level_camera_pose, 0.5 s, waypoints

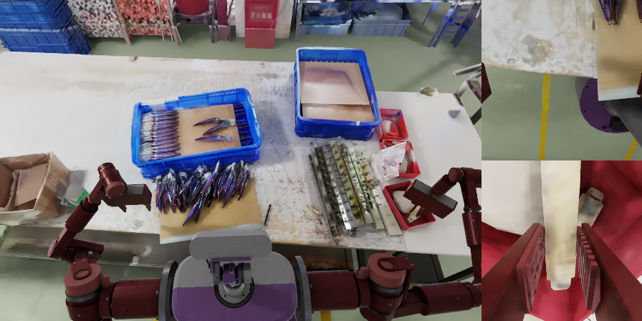R 724 1170 531, 0 100 -1, 76 -1 -65, 19. L -443 1075 513, 1 100 2, 100 -1 4, 92. Camera 1221, -2 82 57, 100 2 0
R681792383500600499576499435019 L389769378501600502600499504092

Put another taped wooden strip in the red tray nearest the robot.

R681797383500600499576499435035 L389769378501600502600499503092
